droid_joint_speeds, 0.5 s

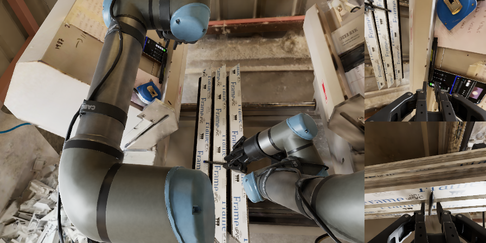R joints -65 -115 -120 -10 126 130, 523 15 175, 5 66 -75, -99 11 3, 27. L joints -93 -114 -54 -85 113 178, 719 179 526, 26 39 -88, -9 92 38, 20. Camera 3 9 1060, 61 16 -78, 9 -99 -13

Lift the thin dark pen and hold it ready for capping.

[0.00, 0.00, 0.00, 0.00, 0.00, 0.00, 1.00, 0.00, 0.00, 0.00, -0.01, 0.00, -0.01, 0.76]
